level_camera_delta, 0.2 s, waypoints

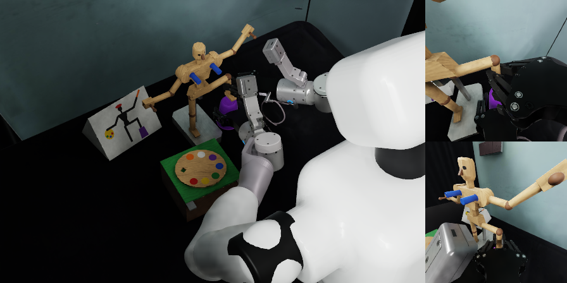R 49 970 957, -89 26 38, 38 -7 92, 15. L 51 1063 953, -33 38 87, 94 1 35, 63. Camera 1118, 1 79 62, 100 -1 0

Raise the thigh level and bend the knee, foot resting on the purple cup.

R500500500500500500485 L499500500500500500503
